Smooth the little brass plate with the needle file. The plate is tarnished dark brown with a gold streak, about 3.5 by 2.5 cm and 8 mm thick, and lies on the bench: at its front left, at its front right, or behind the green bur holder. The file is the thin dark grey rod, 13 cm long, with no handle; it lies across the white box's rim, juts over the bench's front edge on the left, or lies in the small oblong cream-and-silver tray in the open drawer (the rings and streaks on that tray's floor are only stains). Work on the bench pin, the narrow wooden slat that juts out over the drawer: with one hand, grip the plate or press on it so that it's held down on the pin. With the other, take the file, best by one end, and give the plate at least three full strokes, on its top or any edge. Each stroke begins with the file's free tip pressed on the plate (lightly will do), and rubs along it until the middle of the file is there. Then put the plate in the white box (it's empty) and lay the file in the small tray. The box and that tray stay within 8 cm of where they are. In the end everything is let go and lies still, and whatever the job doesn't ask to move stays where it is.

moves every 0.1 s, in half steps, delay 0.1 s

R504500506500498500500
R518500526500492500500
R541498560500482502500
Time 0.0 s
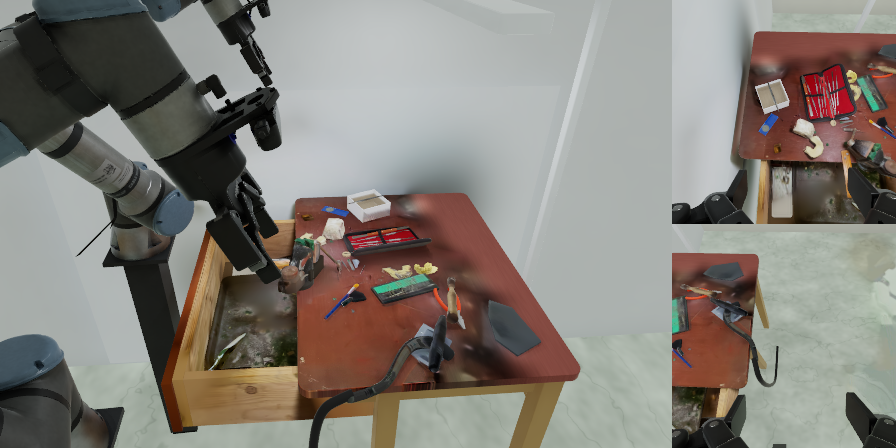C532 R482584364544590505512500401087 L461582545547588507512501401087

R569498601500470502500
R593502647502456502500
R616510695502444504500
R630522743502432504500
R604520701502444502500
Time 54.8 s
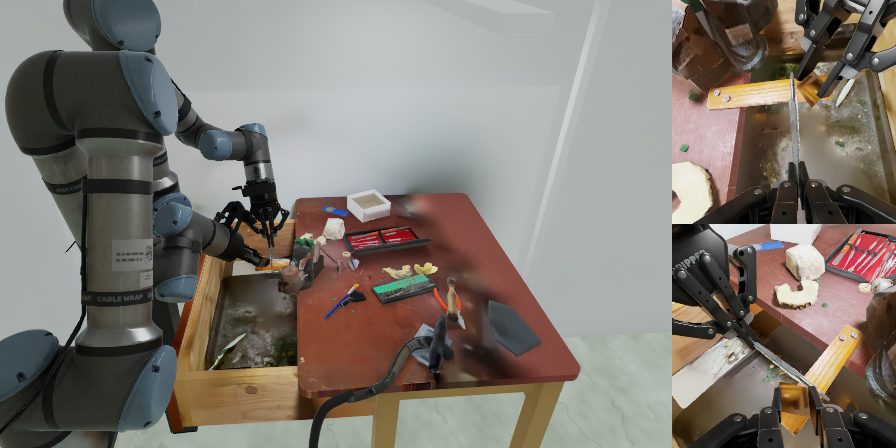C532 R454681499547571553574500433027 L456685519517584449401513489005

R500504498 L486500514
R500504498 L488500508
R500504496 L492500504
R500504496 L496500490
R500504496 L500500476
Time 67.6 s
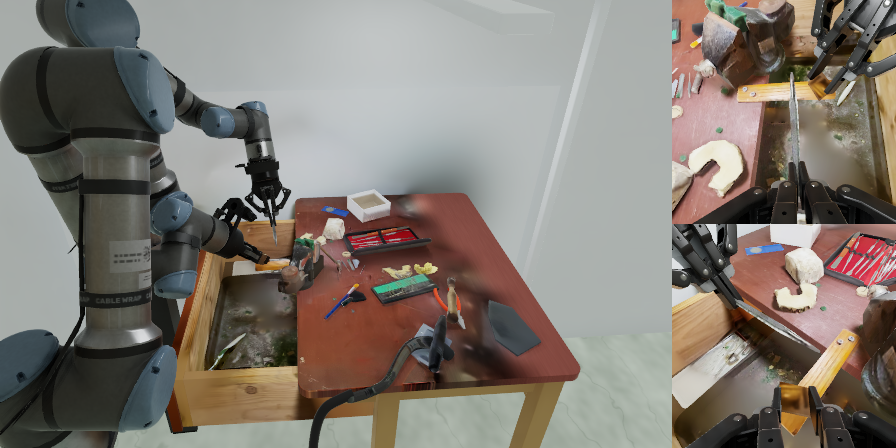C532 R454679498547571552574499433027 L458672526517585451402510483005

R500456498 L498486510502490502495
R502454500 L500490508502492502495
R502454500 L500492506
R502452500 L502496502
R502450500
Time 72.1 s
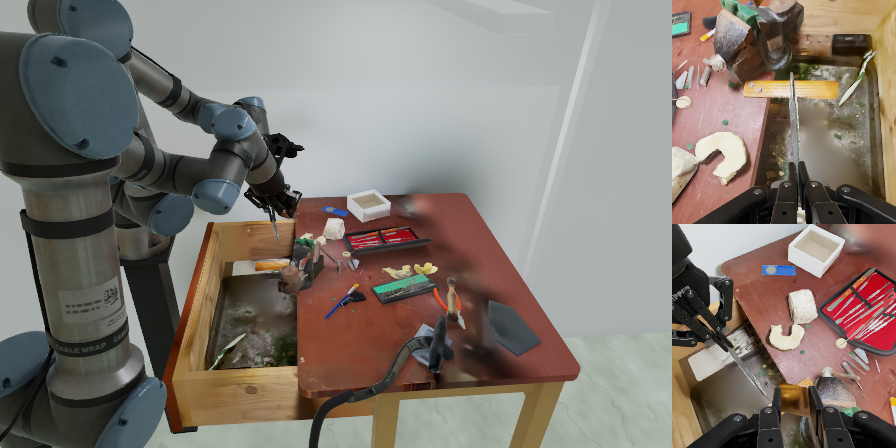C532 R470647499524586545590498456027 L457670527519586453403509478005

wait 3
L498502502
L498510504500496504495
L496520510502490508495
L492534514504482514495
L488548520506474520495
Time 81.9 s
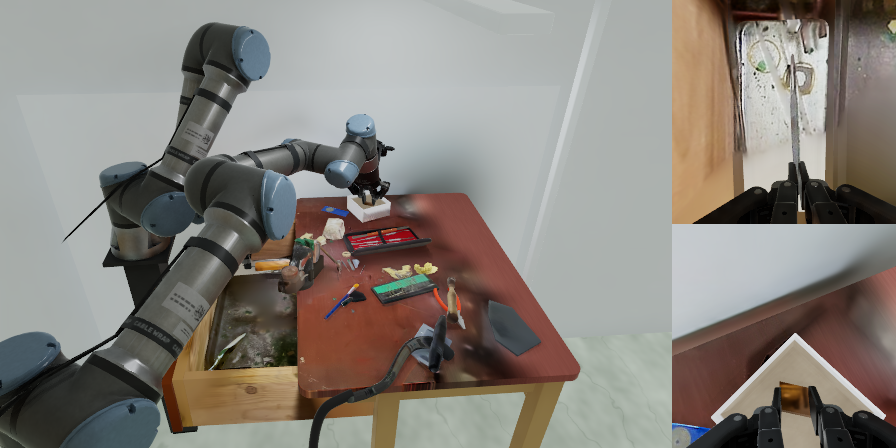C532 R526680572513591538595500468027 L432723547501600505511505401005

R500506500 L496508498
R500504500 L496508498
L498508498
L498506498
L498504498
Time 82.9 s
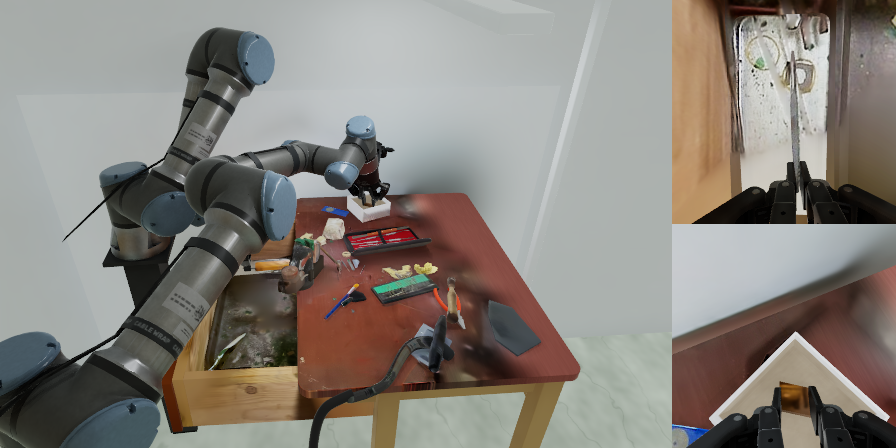C532 R526681572513591538595500468033 L432725546501600505511505401013

hold
hold
hold
hold
hold
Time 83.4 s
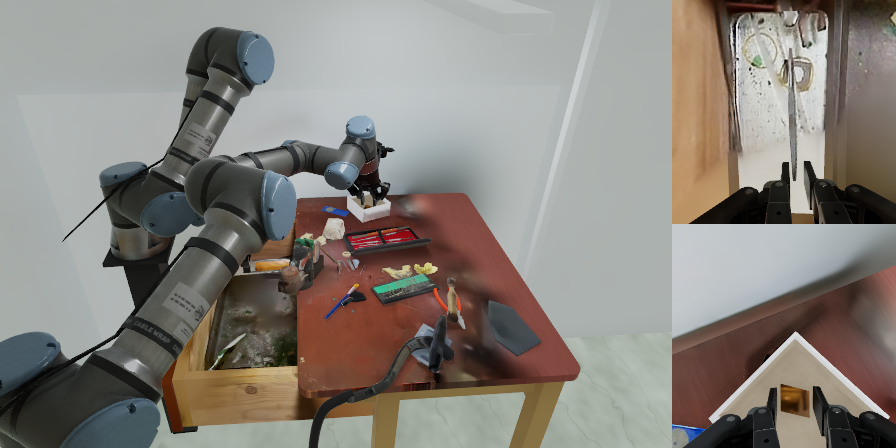C532 R526681572513591538595500468035 L432725546500600505511505401016

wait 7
R500492498 L498492498
R502486496 L498484496
R500468494 L498460494
R500448492 L498438492
R500430490 L500408490
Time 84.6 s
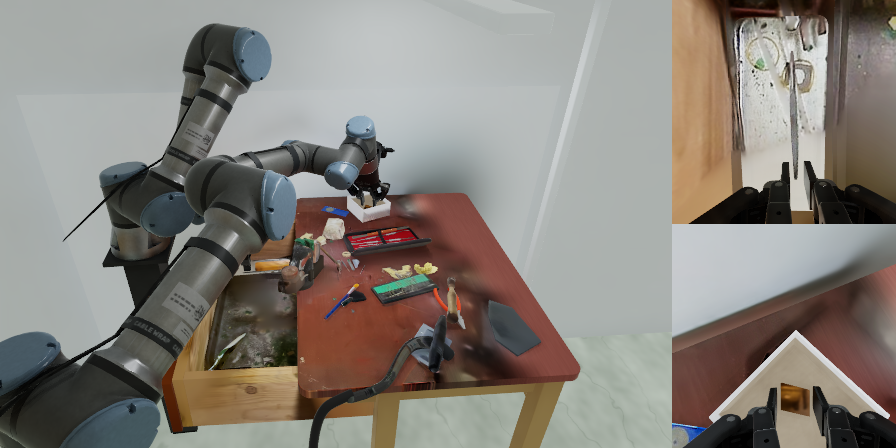C532 R526681572513592538595500468035 L432723546500600506511506401016

R500420488 L502382488
R496406478 L504360484
R494394470 L506346482
R490380460 L506338482
R486370452 L508332482
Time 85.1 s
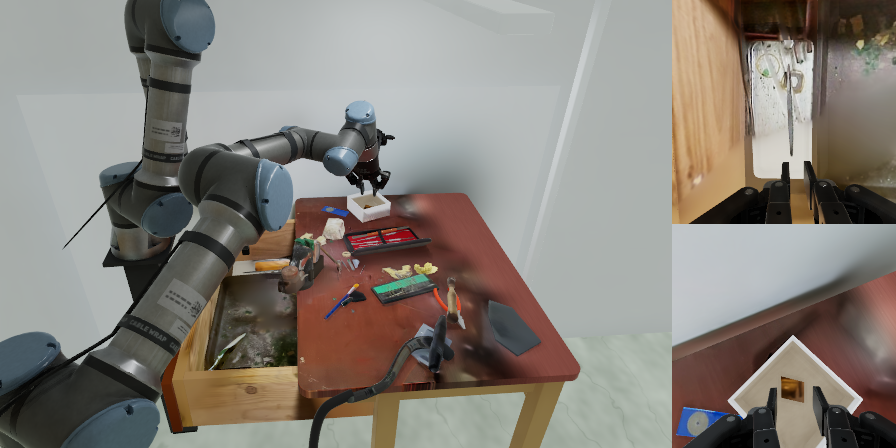C532 R525669570513592538595500468035 L433705545500600505511505401016

R488384454 L506354484
R488398458 L504376486
R492428470 L502414488
R496452480 L500446492
R498472488 L500470496
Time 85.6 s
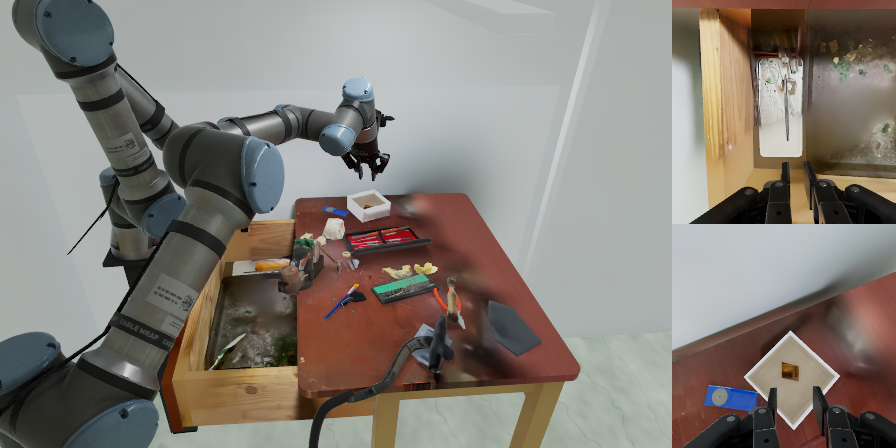C532 R523654564513592538595500468035 L434685543500600505511505401016

R500482494 L500486498
R502490496 L500494500
R502494500
hold
hold
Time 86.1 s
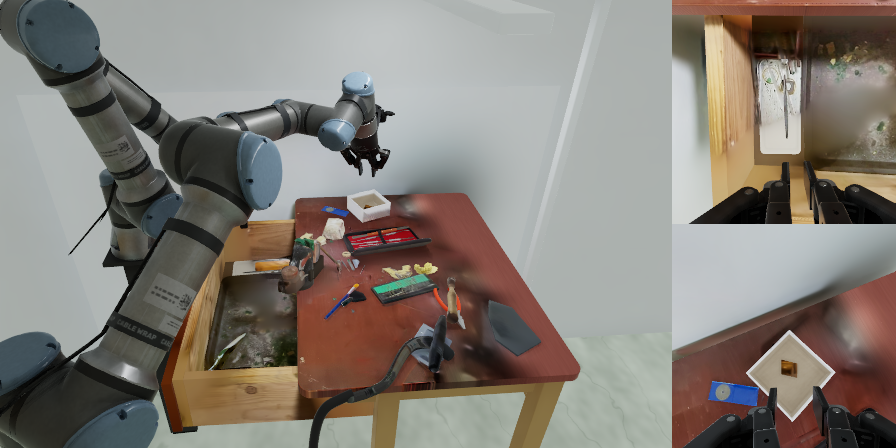C532 R523651563513591538595500468035 L434683543500600505511505401016

hold
R500504502
R500506502
R500508500
R500508500
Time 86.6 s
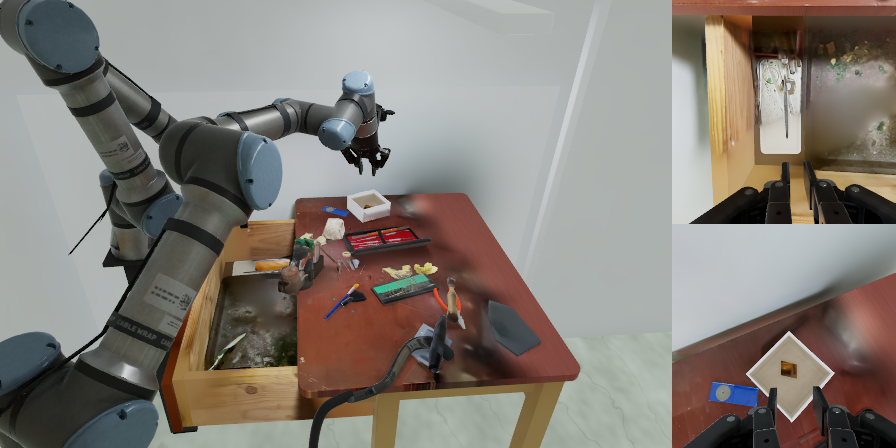C532 R523650563513591538595500468035 L434683543500600505511505401016

R500504500
hold
hold
hold
hold
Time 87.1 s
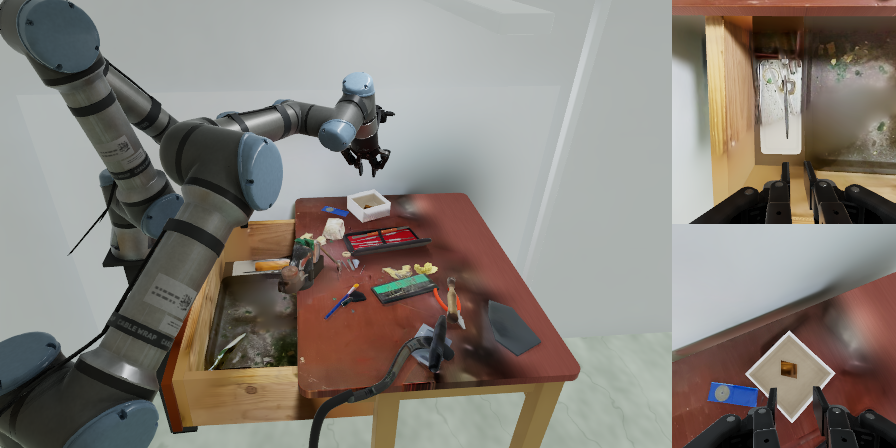C532 R523651563513591538595500468035 L434683543500600506511506401016

hold
hold
hold
hold
hold
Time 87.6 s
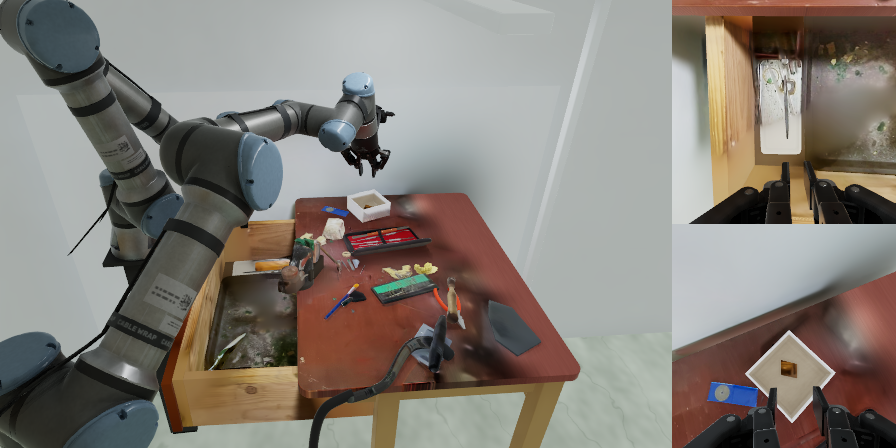C532 R523651563513591538595500468035 L434683543500600506511506401016

hold
hold
hold
hold
hold
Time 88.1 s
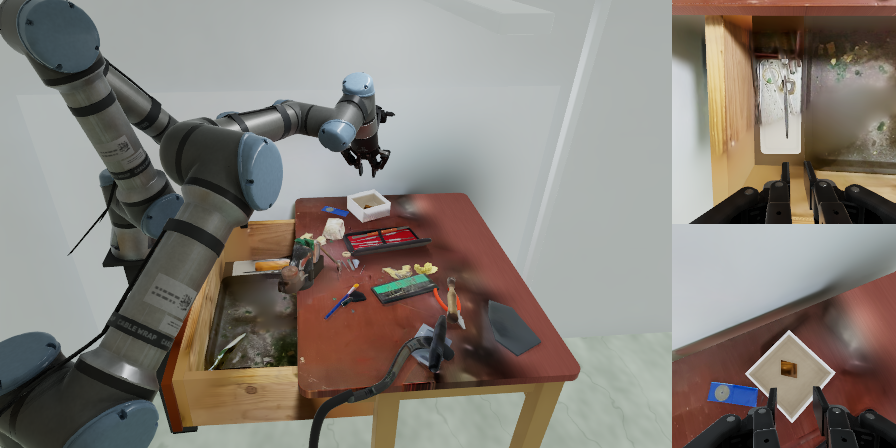C532 R523651563513591538595500468035 L434683543500600506511506401016

done
